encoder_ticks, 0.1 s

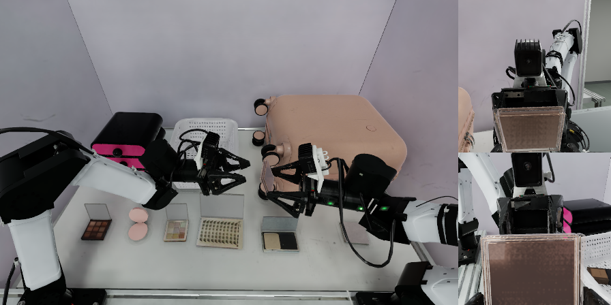R joints 45 64 24 39 -33 1, 184 -96 276, 22 98 -1, 97 -22 -3, 68. L joints -49 109 53 80 53 -19, 196 -27 303, -24 -94 24, -97 24 0, 42. Camera -166 0 682, 75 1 -67, 1 -100 0
2555,2772,2323,2491,1676,2059,68,1493,3292,2646,2953,2649,1833,42

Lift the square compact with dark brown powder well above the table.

2578,2799,2325,2597,1717,2082,57,1493,3292,2646,2953,2649,1833,41
